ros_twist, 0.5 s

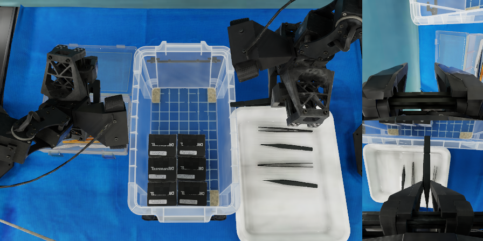R 42 -146 232, -13 18 -97, 99 7 -12, 10. L 98 158 203, 75 -27 -61, -63 3 -78, 41. Camera -163 -2 766, 30 2 -95, 2 -100 -1

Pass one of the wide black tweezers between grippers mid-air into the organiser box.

right_twist: {linear: {x: 0.093, y: 0.079, z: 0.033}, angular: {x: -0.01, y: 0.07, z: -0.05}}
right_gripper: {position: 0.000}
left_twist: {linear: {x: 0.011, y: -0.071, z: 0.040}, angular: {x: 0.00, y: -0.39, z: 0.01}}
left_gripper: {position: 0.042}
